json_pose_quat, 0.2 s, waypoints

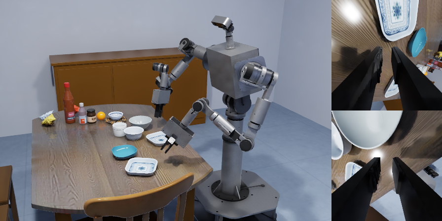R 314 -223 94, 22 11 -97, -74 -62 -24, 22. L 424 219 85, 42 -35 -83, 64 -54 55, 16. Camera 949 1680 858, -32 -88 -34, -94 34 0
{"right": {"position": [0.314, -0.223, 0.094], "rotation": [0.098, -0.898, 0.422, -0.078], "gripper": 0.022}, "left": {"position": [0.424, 0.219, 0.085], "rotation": [0.260, 0.868, 0.405, 0.123], "gripper": 0.016}}

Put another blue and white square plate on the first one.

{"right": {"position": [0.336, -0.283, 0.106], "rotation": [0.099, -0.927, 0.358, -0.049]}, "left": {"position": [0.451, 0.267, 0.082], "rotation": [0.248, 0.829, 0.481, 0.145]}}
